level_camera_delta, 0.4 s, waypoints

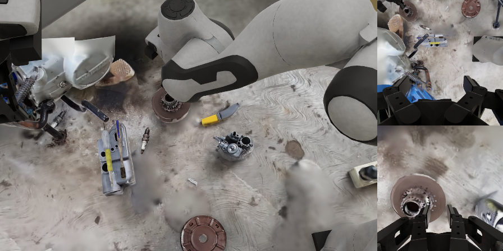R -19 943 505, 1 100 0, 65 0 76, 29. L -246 498 261, 0 100 0, 15 0 -99, 85. Camera 1019, 0 93 38, 100 0 0

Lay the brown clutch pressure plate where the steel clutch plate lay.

R528466347479534500534
